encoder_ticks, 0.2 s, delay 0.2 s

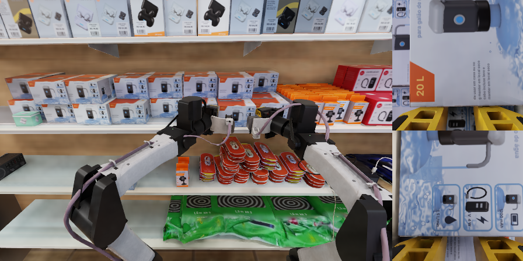R joints 0 62 67 -4 -29 -90, 353 -148 340, 87 49 2, -2 0 100, 22. L joints -34 70 74 -3 -5 91, 350 9 349, 87 -49 1, 2 1 -100, 22. Camera -318 74 568, 92 1 -39, 1 -100 0
2051,2750,2806,2002,1722,1021,22,1656,2848,2890,2014,1997,3083,22

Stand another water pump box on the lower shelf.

2071,2706,2792,1972,1671,1022,21,1600,2826,2858,2006,2009,3090,21
